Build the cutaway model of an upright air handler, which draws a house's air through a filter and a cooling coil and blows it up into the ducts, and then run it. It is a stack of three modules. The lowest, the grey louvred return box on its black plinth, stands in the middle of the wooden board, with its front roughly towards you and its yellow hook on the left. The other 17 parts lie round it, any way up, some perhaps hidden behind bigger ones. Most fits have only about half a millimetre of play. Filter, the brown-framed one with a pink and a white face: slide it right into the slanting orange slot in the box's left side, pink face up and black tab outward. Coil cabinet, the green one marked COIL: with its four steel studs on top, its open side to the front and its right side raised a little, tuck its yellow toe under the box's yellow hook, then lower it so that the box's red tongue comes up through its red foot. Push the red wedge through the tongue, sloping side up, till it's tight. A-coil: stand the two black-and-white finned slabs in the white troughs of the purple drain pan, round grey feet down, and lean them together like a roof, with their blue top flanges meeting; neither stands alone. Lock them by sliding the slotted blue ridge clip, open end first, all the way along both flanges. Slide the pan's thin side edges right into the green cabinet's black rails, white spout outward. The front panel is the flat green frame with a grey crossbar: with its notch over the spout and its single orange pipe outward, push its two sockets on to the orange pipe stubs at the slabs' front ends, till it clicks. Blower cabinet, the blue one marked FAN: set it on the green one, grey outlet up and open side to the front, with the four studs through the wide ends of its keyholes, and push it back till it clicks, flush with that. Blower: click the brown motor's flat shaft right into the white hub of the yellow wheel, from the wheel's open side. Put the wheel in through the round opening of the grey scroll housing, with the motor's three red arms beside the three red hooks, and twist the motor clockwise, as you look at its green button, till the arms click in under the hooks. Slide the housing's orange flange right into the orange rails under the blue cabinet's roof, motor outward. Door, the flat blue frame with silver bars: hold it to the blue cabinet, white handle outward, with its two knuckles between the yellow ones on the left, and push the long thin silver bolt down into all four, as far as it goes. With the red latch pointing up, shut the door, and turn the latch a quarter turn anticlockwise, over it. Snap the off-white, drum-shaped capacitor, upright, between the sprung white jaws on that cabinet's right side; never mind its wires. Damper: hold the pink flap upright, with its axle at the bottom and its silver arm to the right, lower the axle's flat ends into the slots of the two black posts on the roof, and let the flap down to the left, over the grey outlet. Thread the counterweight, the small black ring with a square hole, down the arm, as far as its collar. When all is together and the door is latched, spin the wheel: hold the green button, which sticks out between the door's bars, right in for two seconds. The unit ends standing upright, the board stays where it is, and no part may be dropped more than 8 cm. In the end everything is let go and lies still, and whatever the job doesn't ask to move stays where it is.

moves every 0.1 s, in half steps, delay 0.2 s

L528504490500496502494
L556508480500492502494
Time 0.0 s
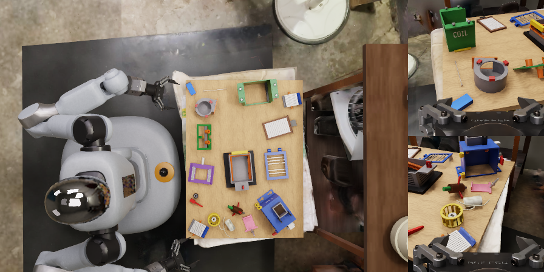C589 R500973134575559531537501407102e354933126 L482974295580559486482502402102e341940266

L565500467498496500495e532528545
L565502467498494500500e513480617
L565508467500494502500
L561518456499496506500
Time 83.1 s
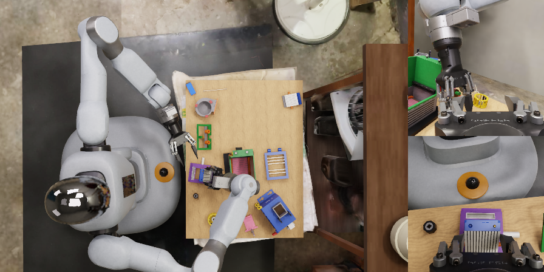C589 R507982211453588506513500599054e505871136 L494952226543517411414478454065e410887345

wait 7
R499472494 L522506513511510494500
R500444486 L544514529524518487500
R505428477 L561512537527518482500
R506426471 L558510535525516483500
R503444476 L543510526518512488500
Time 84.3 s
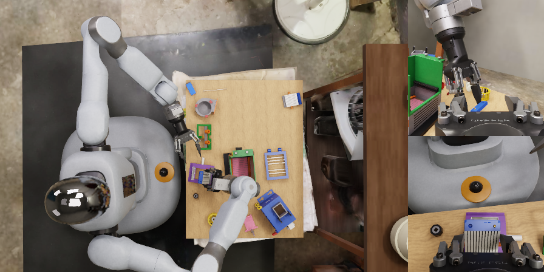C589 R506976208452588505513501599054e504869134 L498954228536524410409487461065e413886345

R503472466 L546510529520514487500
R499490449 L554516534527518484500
R502498462 L567512540529518480500
R500498488 L565512542529520482500e546502493
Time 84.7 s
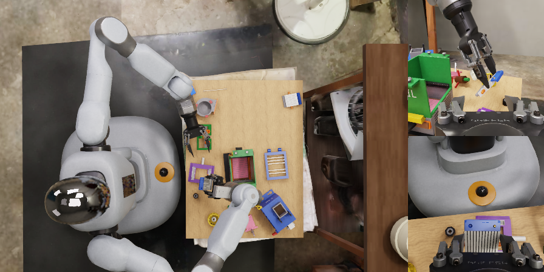C589 R507968201453588506513500599054e501863128 L507957234527535411404501471065e420886344

Re499478510 L565512542529520482500e546504491
Re498476512 L567512540527518482500
R502496498 L563514538529518482500
R500498500 L565512540529518482500
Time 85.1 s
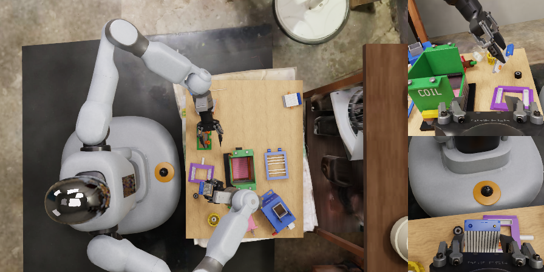C589 R507968198452588506513500599054e500862125 L518960242519551416402518489065e430885343

L563510538527520482500
L563512540527520482500
L563512540527520482500
Re499484508 L563512538527520482500e546502478
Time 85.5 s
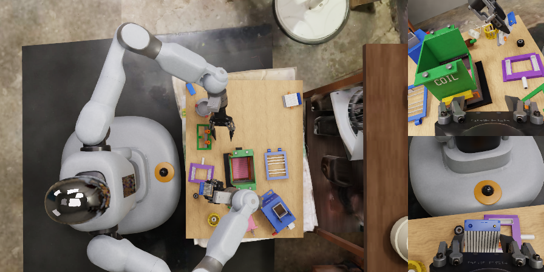C589 R507968198453588506513500599054e500860126 L529964249514565426405530509065e441883339

Re499484508 L563512538529518482500e546506478
L564510536527518484500
L560512535527520484500
L563512538527520482500
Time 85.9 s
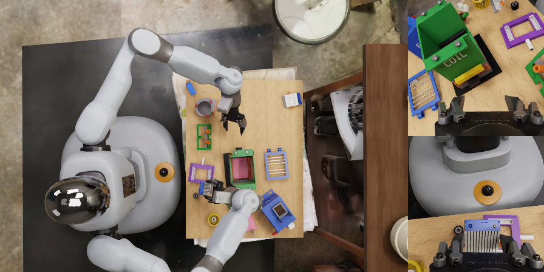C589 R507968198453588506513500599054e500859127 L541968257513578439413538530065e451882334

L559514539527520484500
L559516539529518484500
L559514539529518484500
L557514537527520484500e532510476
